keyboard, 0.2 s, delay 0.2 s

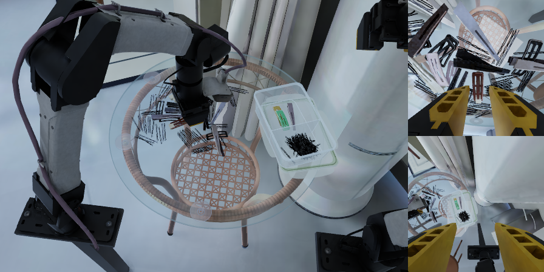R 312 386 439, 7 89 45, 99 -3 -11, 60. L -33 662 497, -2 100 -1, 37 0 -93, 32. Camera 695, 0 84 55, 100 0 0

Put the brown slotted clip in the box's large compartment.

R> x1 L> a2 f5 w2 x1
